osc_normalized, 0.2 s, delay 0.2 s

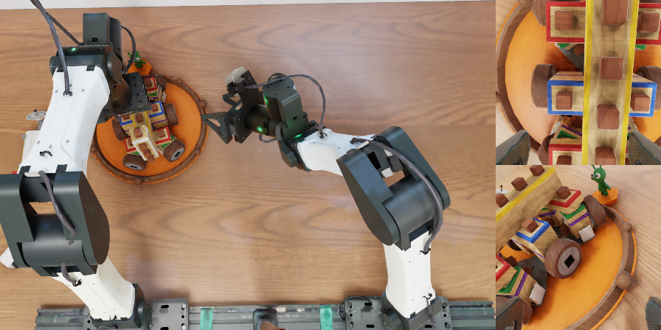R 421 96 94, 42 83 -37, 77 -54 -34, 75. L 405 277 138, 22 8 -97, 29 -96 -1, 61. Camera 23 33 887, 32 0 -95, -1 -100 0

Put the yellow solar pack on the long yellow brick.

[0.000, 0.000, 0.000, 0.000, 0.000, 0.000, -0.65, -0.061, 0.322, -0.040, 0.002, 0.012, -0.080, -0.88]
